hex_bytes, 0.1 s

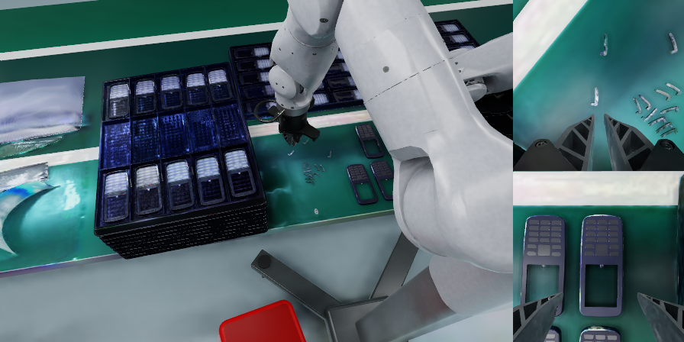R 388 705 594, -4 97 25, 99 0 17, 65. L 85 710 556, 3 100 4, 78 0 -63, 9. Camera 762, -1 83 56, 100 1 0

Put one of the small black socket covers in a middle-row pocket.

80080080080080080032A7FE80280D800800800E74
